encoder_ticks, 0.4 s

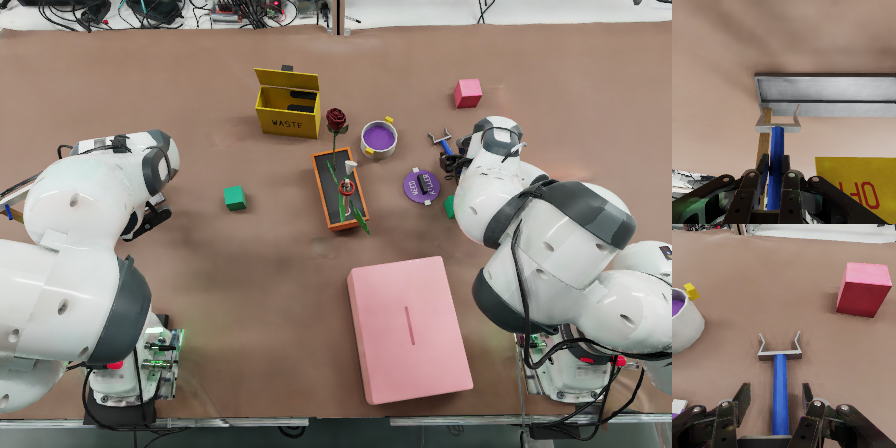R joints 93 49 -58 -139 159 146 -115, 504 -317 27, 66 27 -70, 36 -93 -2, 54. L joints 61 -38 -77 -160 145 182 -21, 373 549 134, 57 39 -72, -56 83 0, 15. Camera -77 22 1045, 34 0 -94, -1 -100 0
3107,2600,1392,464,3856,3708,740,54,2746,1615,1176,230,3694,4113,1807,15

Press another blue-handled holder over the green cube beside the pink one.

3102,2626,1395,477,3832,3705,760,54,2745,1615,1177,229,3694,4113,1807,0
